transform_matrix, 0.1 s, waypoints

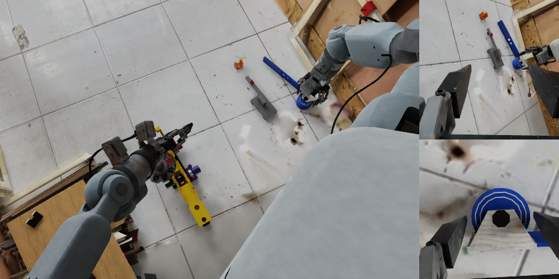R 167 -605 32, 1 20 -98, 99 -15 -2, 72. L 379 -173 308, 5 -83 -56, -56 -48 67, 59. Camera 124 44 1181, 19 -26 -95, -80 -60 0
right matrix: 0.147 0.989 0.014 0.167 0.969 -0.147 0.197 -0.605 0.197 -0.015 -0.980 0.032; gripper: 0.072
left matrix: 0.829 -0.557 0.049 0.379 -0.277 -0.485 -0.830 -0.173 0.486 0.675 -0.556 0.308; gripper: 0.059

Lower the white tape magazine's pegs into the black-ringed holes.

right matrix: 0.148 0.989 0.014 0.167 0.969 -0.148 0.198 -0.603 0.198 -0.016 -0.980 0.022; gripper: 0.069
left matrix: 0.830 -0.555 0.048 0.378 -0.277 -0.485 -0.829 -0.173 0.484 0.675 -0.557 0.308; gripper: 0.060
